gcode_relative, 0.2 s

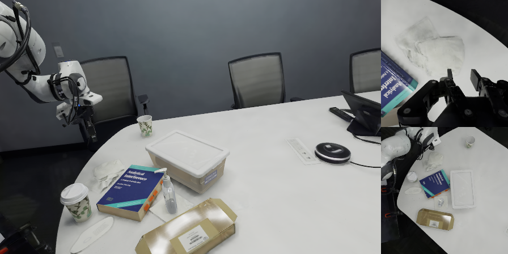R 613 368 171, -1 0 -100, 49 87 -1, 37. Camera 124 -536 636, 72 52 -45, 54 -84 -10

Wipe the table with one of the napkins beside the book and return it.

G91 G1 X0.0 Y0.0 Z0.0 A0.0 B0.0 C0.0 S36.1
